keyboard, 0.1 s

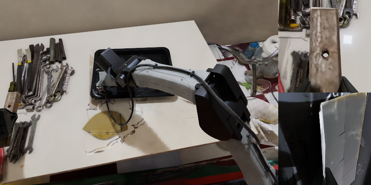R -52 569 425, -5 80 60, -8 -60 79, 2. L -365 444 192, -11 78 62, 98 0 18, 30. Camera 614, 1 85 53, 100 -1 0

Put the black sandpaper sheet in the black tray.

R> a1 r1 x2 L> x30
